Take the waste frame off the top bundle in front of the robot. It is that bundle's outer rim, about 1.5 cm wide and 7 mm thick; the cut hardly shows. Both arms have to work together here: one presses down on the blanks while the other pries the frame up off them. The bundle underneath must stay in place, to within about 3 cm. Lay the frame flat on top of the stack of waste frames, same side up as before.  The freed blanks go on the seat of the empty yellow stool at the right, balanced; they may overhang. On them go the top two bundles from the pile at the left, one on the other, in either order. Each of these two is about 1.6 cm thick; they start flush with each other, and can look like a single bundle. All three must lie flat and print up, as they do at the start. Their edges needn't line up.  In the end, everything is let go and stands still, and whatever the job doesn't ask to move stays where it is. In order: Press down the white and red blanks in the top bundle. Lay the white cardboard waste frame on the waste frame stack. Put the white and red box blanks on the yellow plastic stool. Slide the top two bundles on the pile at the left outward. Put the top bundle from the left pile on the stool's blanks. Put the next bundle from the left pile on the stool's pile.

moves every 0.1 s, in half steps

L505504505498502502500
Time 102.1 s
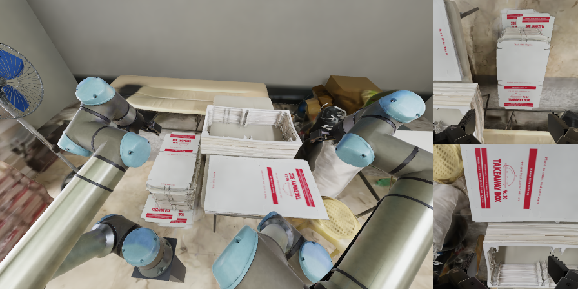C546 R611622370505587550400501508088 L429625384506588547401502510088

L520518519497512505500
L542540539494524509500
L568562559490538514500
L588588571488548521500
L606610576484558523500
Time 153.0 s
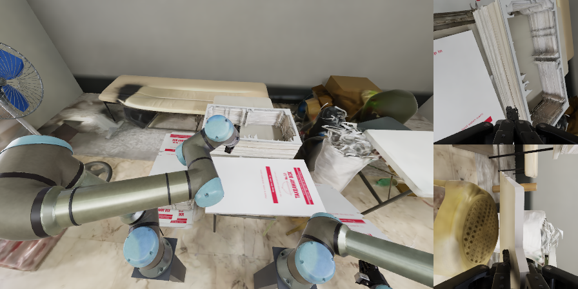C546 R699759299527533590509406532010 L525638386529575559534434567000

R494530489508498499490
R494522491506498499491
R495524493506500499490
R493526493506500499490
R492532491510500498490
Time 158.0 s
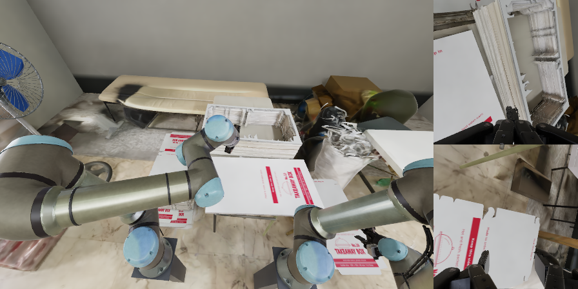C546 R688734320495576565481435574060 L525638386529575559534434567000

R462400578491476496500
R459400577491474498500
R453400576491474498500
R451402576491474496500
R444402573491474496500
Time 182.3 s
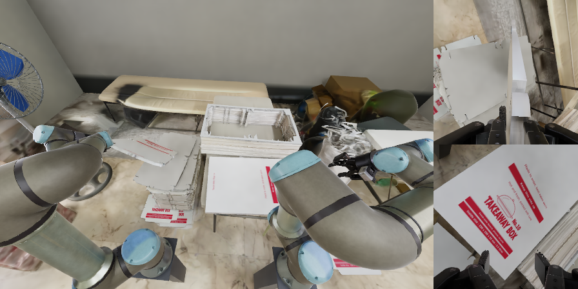C546 R644666364470588537431454556060 L356676415531579553538439569016

L536378453467482518490
L536380451466482516490
L539386448462488517490
L541394446461496519490
L541410446459500520490
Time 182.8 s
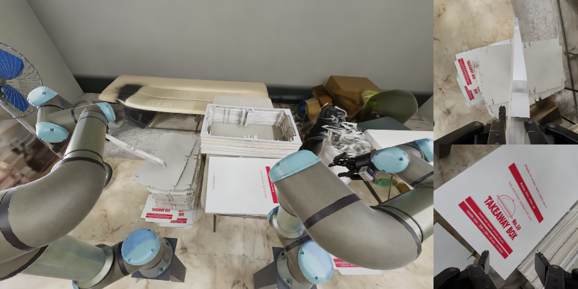C546 R644666364470588537431454556060 L365651403514595529538467587017

L537426448459500520490
L529424460462498517490
L521416470464500517490
L509414484474500513490
L503424493482500512483
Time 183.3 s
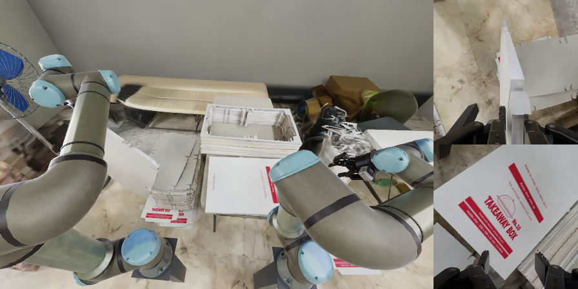C546 R644666364470588537431454556060 L370634395502600502540498592018

L498452502493500505483
L501476504498500502481
L500496502500500500480
L500494502502500502481
L500494500502500502482
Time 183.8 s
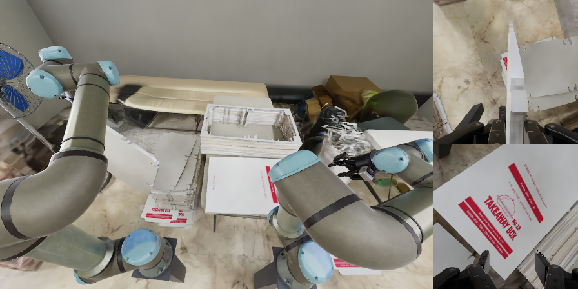C546 R644666364470588537431454556060 L370630396500600499540500592017

L498494500502500500483
L498496498500500500483
L498496498500500500483
hold
hold
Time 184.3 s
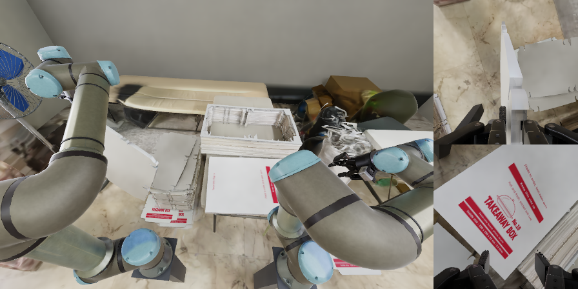C546 R644666364470588537431454556060 L370630395500600499540501592016

hold
hold
hold
hold
hold
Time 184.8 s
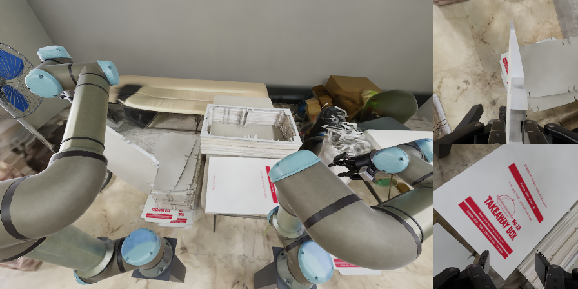C546 R644666364470588537431454556060 L370629395500600500540500592016

hold
hold
hold
hold
hold
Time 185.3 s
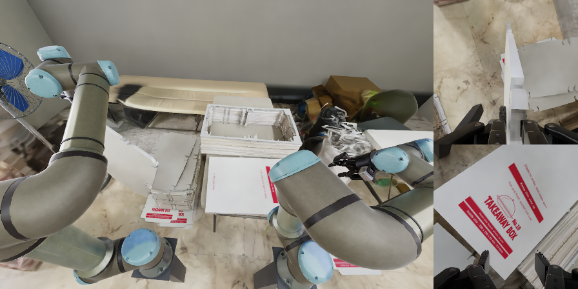C546 R644666364470588537431454556060 L370629395500600500540500592016

hold
hold
hold
L500500500500514500490
L500500500500528500490
L500500500500554500490
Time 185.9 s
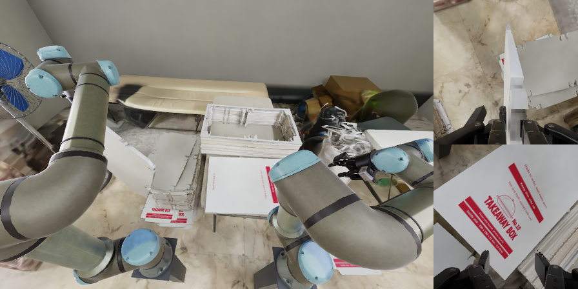C546 R644666364470588537431454556060 L370629395500600500551500586016

L500500500500568500490
L500500500500588500490
L500502502500596500490
L500502502500602500490
L500502500500602500490
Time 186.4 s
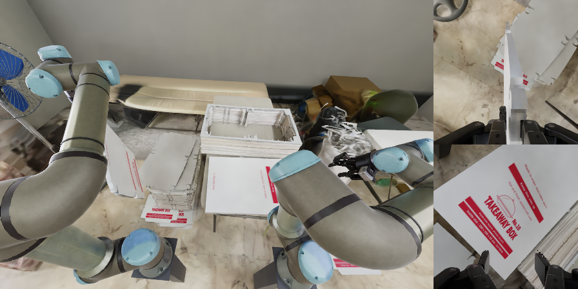C546 R644666364470588537431454556060 L370629396500600500594500533016

L500502498500602500490
L500502500500604500490
L500502500500602500490
L500502500500602500490
L500502500500594500490
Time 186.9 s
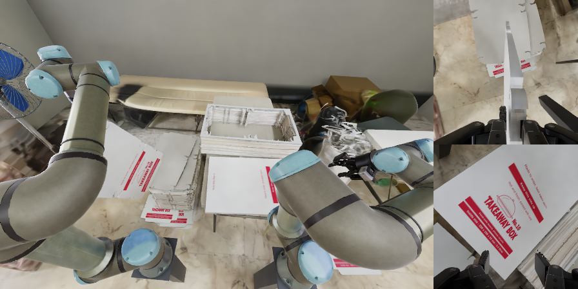C546 R644666364470588537431454556060 L370629396500600500589500454016

L500502500500586500490
L506470466500566500490
L512438433500554500490
L517414405500546500490
L517412407500546500490
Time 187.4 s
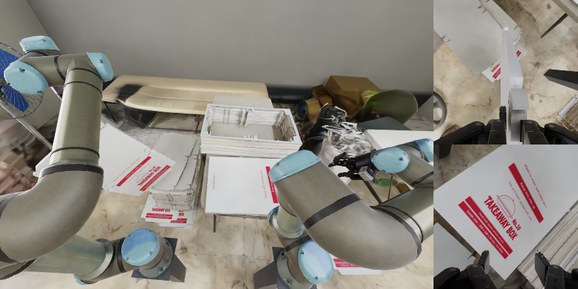C546 R644666364470588537431454556060 L372619384500600500556500417016

L517414407500546500490
L517412407500546500490
L515414408500546500490
L515414408500544500490
L516414410500544500490
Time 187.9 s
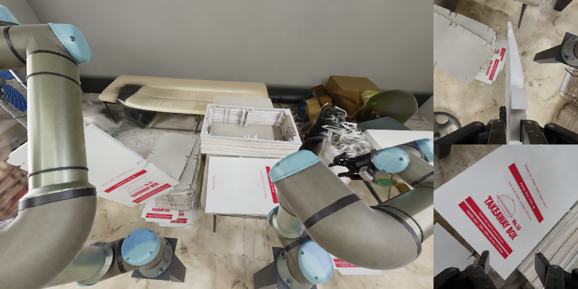C546 R644666364470588537431454556060 L376599363500600500522500403016

L517414407498546500490
L515430426498538500490
L509446441500528500490
L505474471500514498490
L502490487
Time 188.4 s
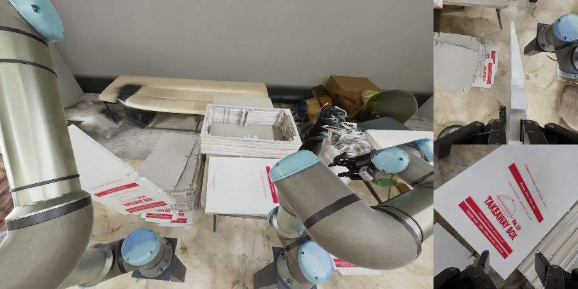C546 R644666364470588537431454556060 L379585350500600500499500400016

hold
L498502502
hold
hold
hold
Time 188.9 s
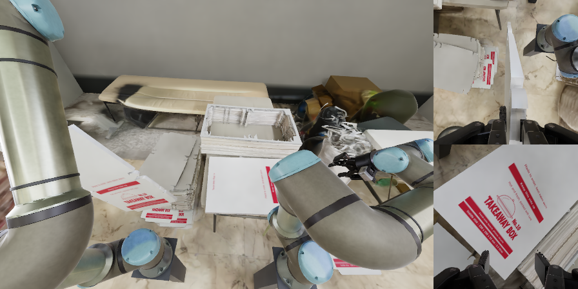C546 R644666364470588537431454556060 L379585350500600500499500400016

hold
hold
R496500509502498498500
R485500531503490495500
R466498567508480490500
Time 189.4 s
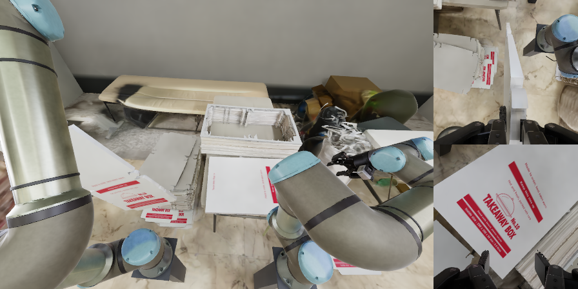C546 R643666368471588537428454553060 L379586350500600500499500400016

R444494602512468486500
R416488629517460483500
R385484645521452482500
R350480654527448483500
R319478652529444482500
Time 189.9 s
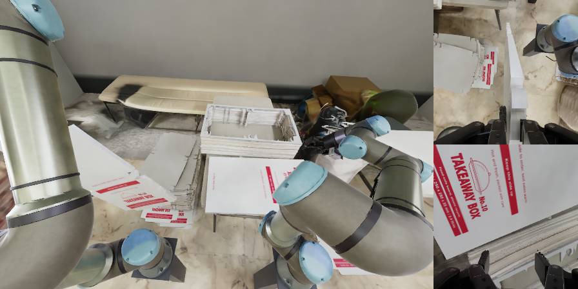C546 R618663398469586540410460517060 L379586350500600500499500400016

R294474638532442486500
R276472617530444488500
R271470591531446492500
R278472565528452495500
R306476542524458498500
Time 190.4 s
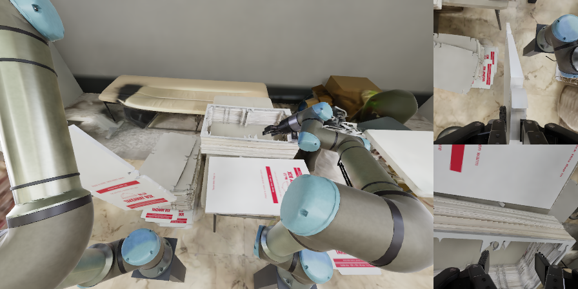C546 R569657420458579545410468470060 L379586350500600500499500400016

R347482522518468499500
R405488512512480500500
R456494504504492501500
R490498502
hold
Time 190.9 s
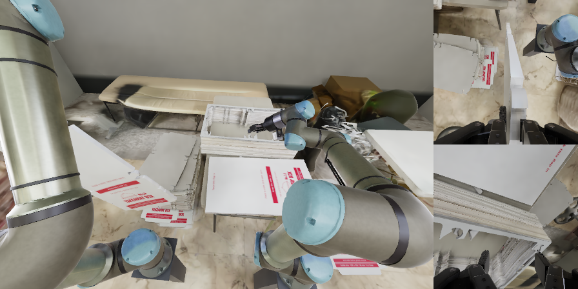C546 R553655422452576544414471458060 L379586350500600500499500400016

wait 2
R486498501502496500500
R445492502506488499500
R386486501512476500500
R326478492519466503500
R275474471525456505500
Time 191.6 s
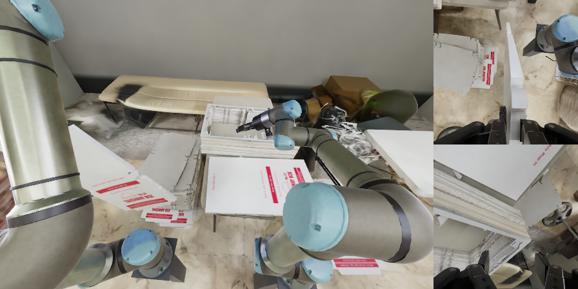C546 R530652421445572543422475443060 L379586350500600500499500400016

R235468441528448507500
R208466408530440509500
R308478430520460507500
R308476405520460509500
R291472370521454512500
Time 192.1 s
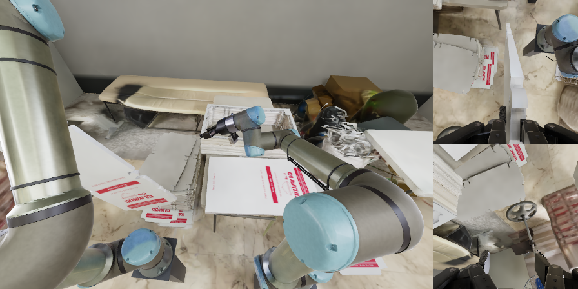C546 R479646404427561532450485415060 L379586350500600500499500400016

R313476378516458511500
R333476366516460511500
R334474342517458513500
R351478357514464512500
R383484365512468512500
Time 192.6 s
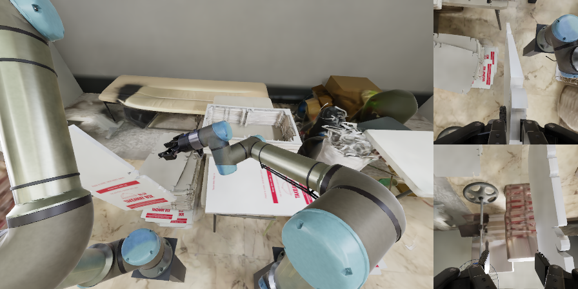C546 R440640372414550513481493402060 L379586350500600500499500400016

R398484366512470512500
R385482338513464514500
R434488396506478509500
R473494454503490504500
R494498489
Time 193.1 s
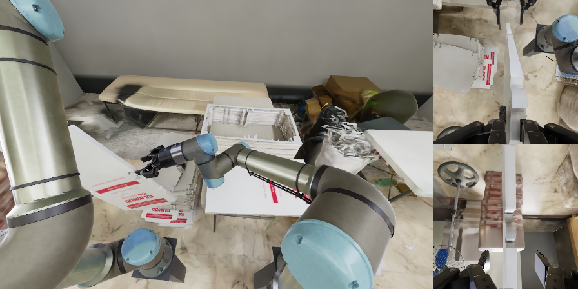C546 R424638349410544500499499400060 L379586350500600500499500400016

hold
hold
hold
R488504502
R478510502
R470516503
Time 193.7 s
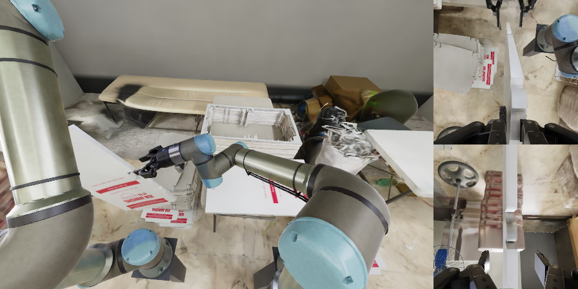C546 R422639349410544500499499400060 L379586350500600500499500400016

R470516502
R478512502
R478510502
R476512504502500500500
R470514503
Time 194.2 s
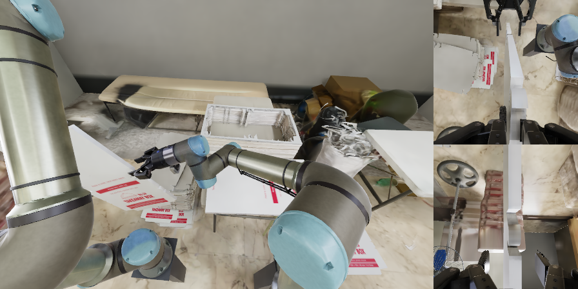C546 R416641349410544501499499400060 L379586350500600500499500400016

R470516503
R480512502
R478512500500500502468
R478512500500500502468
R469516500500500500469
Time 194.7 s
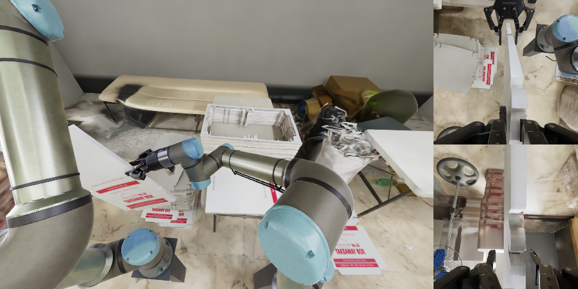C546 R410644350410543501499500400036 L379586350500600500499500400016

R470516502500500500484
R469516500
R470516502
R469516500
R470516502
